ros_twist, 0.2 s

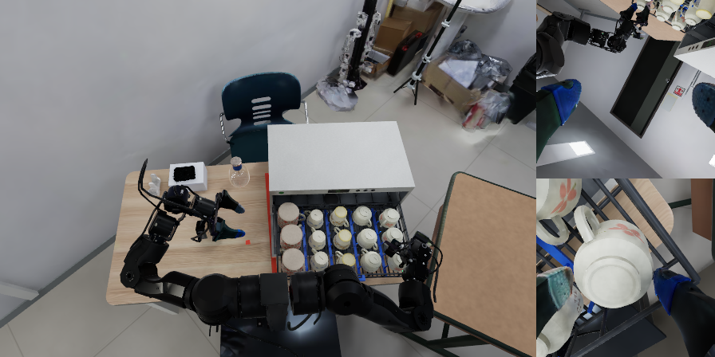R 140 -458 130, 12 -12 -99, -69 -73 0, 63. L 214 84 418, -20 -85 -48, 91 2 -41, 90. Camera -129 16 1263, 50 -2 -87, -7 -100 -2

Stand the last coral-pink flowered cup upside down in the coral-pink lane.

right_twist: {linear: {x: -0.002, y: 0.004, z: 0.003}, angular: {x: 0.00, y: 0.00, z: 0.00}}
right_gripper: {position: 0.076}
left_twist: {linear: {x: 0.000, y: 0.000, z: 0.000}, angular: {x: 0.00, y: 0.00, z: 0.00}}
left_gripper: {position: 0.091}
